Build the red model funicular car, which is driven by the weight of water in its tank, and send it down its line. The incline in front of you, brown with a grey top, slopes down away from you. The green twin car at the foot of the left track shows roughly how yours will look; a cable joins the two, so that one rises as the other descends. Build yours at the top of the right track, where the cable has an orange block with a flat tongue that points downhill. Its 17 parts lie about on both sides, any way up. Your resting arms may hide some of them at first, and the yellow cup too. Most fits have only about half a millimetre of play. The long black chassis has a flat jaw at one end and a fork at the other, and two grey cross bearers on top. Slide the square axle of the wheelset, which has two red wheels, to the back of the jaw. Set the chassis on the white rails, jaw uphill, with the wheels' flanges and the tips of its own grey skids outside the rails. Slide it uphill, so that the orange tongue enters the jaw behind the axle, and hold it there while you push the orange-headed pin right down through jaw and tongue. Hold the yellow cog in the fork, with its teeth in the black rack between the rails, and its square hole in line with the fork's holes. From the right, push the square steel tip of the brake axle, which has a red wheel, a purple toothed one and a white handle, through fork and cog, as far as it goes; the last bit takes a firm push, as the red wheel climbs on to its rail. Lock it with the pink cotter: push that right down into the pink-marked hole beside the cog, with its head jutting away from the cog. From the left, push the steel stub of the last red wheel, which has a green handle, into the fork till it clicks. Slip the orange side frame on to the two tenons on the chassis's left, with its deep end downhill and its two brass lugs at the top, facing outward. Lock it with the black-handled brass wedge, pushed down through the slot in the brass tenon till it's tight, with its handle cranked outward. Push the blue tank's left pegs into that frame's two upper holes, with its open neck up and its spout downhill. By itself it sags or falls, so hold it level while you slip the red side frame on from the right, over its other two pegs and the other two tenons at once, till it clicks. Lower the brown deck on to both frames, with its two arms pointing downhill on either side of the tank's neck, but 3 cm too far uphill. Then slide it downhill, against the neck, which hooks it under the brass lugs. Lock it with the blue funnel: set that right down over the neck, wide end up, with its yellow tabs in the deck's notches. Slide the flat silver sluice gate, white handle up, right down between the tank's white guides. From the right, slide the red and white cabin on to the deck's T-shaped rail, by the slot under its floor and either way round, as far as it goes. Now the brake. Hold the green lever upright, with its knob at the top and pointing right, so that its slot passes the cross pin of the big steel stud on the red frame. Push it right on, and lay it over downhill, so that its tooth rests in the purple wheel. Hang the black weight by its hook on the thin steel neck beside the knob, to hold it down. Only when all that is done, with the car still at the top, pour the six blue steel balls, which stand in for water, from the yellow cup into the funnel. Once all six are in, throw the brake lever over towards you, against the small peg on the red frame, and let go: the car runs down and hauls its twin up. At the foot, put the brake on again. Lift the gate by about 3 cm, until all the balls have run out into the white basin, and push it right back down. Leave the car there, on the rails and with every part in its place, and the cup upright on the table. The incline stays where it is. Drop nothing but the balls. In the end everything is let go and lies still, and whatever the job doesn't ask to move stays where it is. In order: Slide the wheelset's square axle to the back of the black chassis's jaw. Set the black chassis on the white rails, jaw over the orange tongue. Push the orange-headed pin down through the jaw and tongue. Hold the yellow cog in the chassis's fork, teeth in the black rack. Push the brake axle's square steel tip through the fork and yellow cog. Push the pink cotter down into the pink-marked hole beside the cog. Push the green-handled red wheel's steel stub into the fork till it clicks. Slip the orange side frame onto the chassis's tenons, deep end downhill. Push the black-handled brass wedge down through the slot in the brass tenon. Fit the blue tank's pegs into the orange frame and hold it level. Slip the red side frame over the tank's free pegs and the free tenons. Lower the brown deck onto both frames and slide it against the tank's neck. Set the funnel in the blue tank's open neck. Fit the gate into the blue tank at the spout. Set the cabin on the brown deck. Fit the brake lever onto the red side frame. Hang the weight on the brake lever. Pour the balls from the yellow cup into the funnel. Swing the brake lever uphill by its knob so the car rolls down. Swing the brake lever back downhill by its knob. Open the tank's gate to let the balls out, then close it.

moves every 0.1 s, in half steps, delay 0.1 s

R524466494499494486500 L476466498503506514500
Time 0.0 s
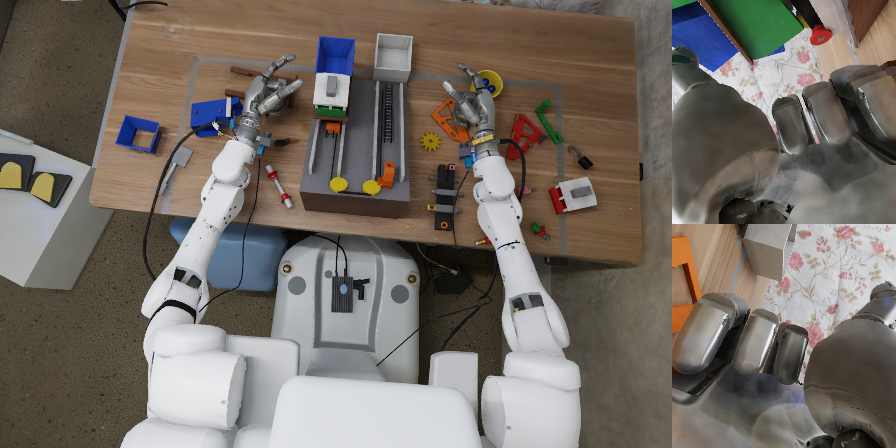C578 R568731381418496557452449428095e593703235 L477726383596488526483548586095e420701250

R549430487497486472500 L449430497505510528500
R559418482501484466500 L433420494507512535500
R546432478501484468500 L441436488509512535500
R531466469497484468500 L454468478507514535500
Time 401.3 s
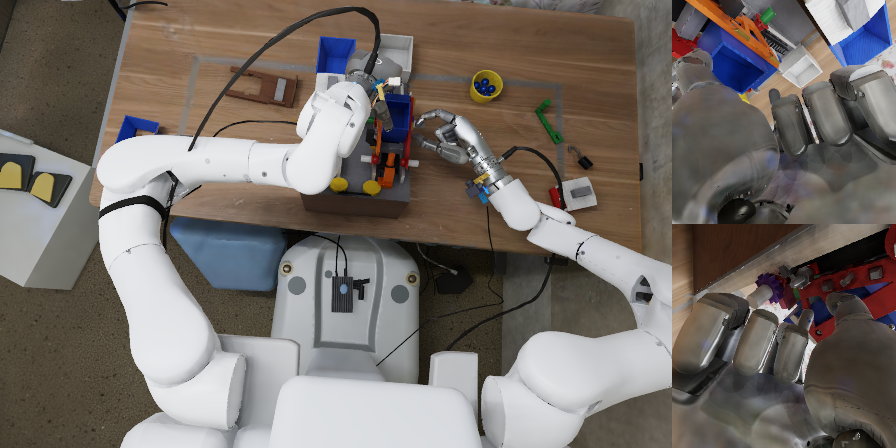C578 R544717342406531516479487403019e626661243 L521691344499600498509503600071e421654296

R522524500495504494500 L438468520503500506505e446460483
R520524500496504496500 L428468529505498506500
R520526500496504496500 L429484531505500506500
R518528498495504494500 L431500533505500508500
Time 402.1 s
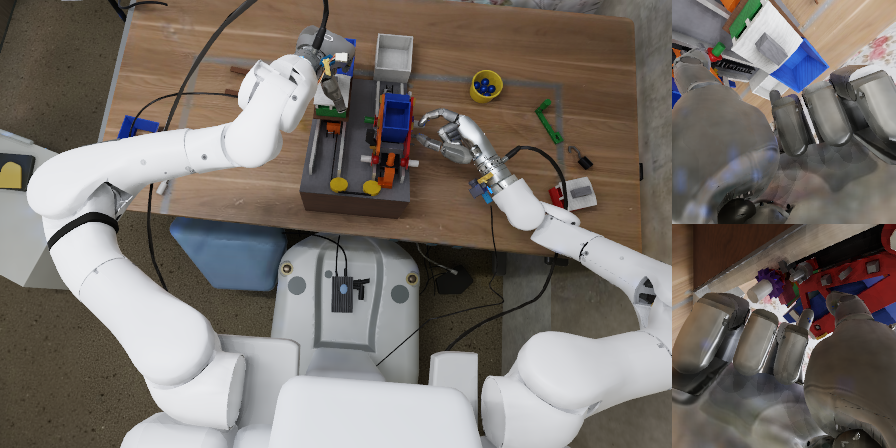C578 R546716342406531516479487403019e627660242 L498688353490600500512501599077e404646286

R518528500495504494500 L431524539503500512500
R518528500495504494500 L456518524501498506500
R518526498495504494500 L460524522501498506500
R518526498495504494500 L452530527503502510500
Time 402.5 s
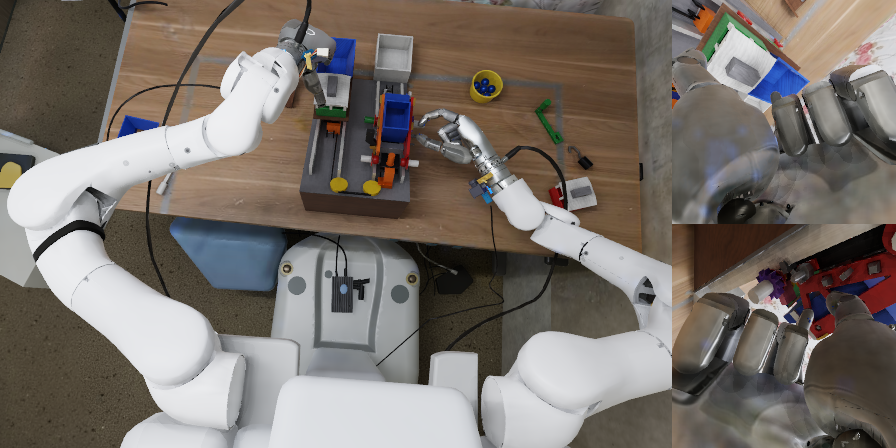C578 R545716342406531516479487403019e626660242 L489691358485599502512500599080e400645283

R518526500496504496500 L437538534501500512500
R520526500496504496500 L458526522501500508500
R520526500495504494500 L460526524501500508505
R518526500495504494500 L455532530501502510505
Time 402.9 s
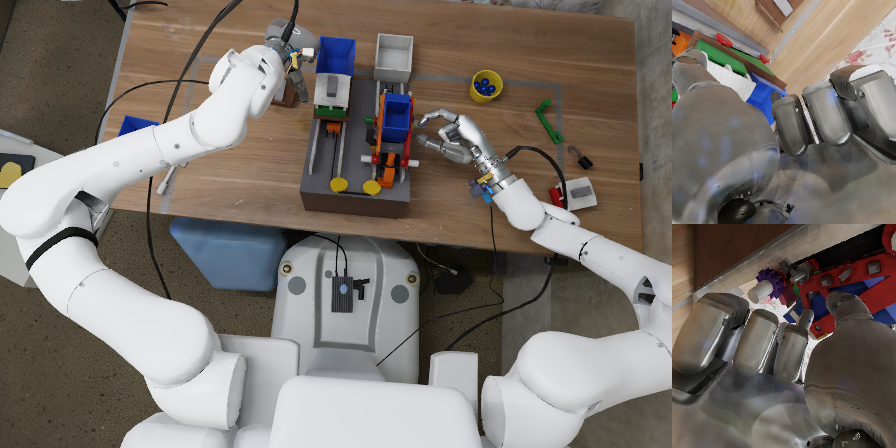C578 R546716342406531516479487403019e626660242 L481696363479598503513500599081e397645280

R518526500495504494500 L439540536501500512500
R518526498496504496500 L460526522501498508500
R518526498496504496500e500492504 L462530522501500508500
R518526500495504494500e500492504 L456536528503502510500
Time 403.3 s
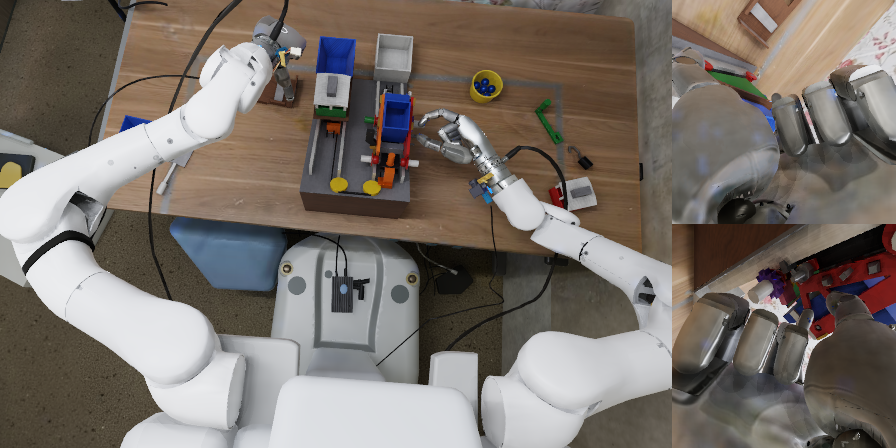C578 R546716342406531516479487403019e626660242 L473702369473596504514499599084e396646278

R518528500493504495500 L443546535501500512500
R518526500495504494500 L462532522501500508500
R518528496495504494500 L466532521501500508505
R518528498495504494500 L460538528503502510505
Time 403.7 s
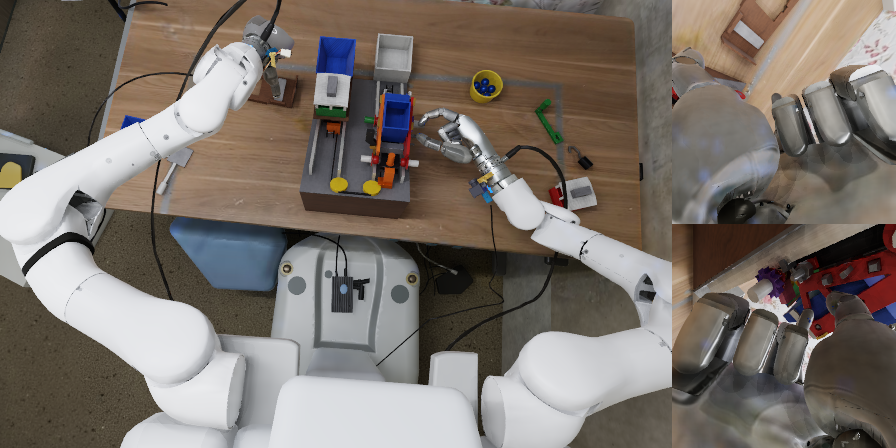C578 R545716342406531516479487403019e626659243 L464709375467594507515498599085e395647277

R518528498493504495500 L449550533501500512500
R520528498493504495500 L468534519499500508500
R520528498496504496500 L472534521501500506500
R520528498496504496500 L467540529503502510500
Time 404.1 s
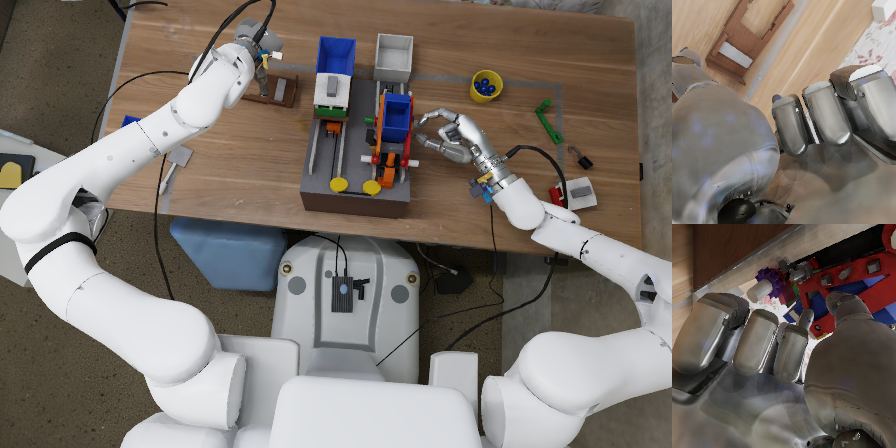C578 R546716342406531516479487403019e626659243 L457716380461592508516498599087e396649278

R518530498495504494500 L455556532501502512500
R518528498495504494500 L474540519499502508500
R518528498495504494500 L476540520501500508506
R518528498495504494500 L475546529503502510506
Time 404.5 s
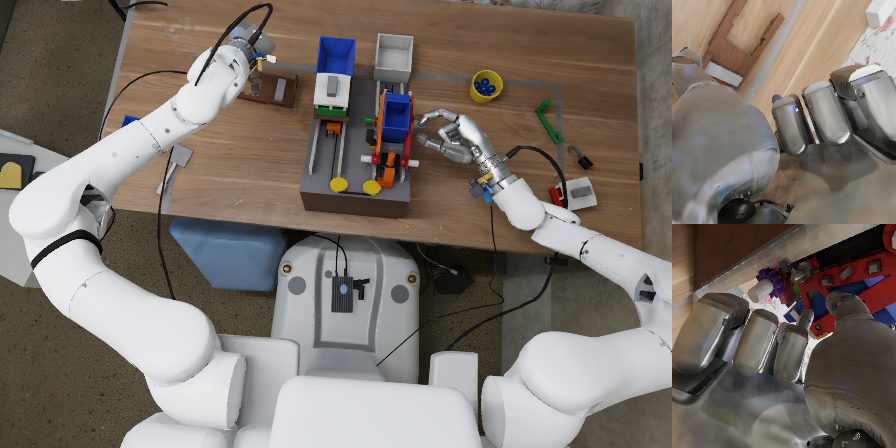C578 R546716342406531516479487403019e626659243 L450724386455589510517497598090e398651279

R518528498493504495500 L467562529501502512500
R518526498493504495500 L477544516499502508500e515524507
R518526498496504496500e500494504 L493548515499500506500e521530510
R518528498496504496500e499494506 L504560520501500506500
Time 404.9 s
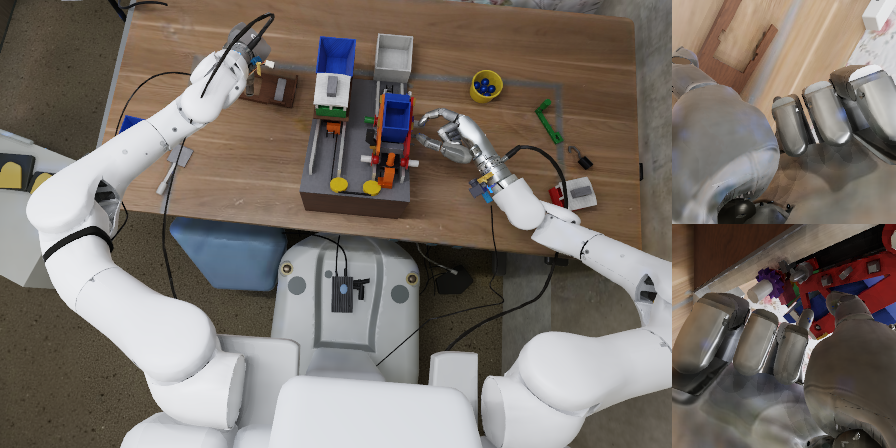C578 R545716342406531516479487403019e626659243 L445732390450586511518498598092e401654281

R518530498495504494500 L506570520501502508500
R520526500495504494500 L505550510
R518526500495504494500 L514534503
R518528500495504494500 L524526502
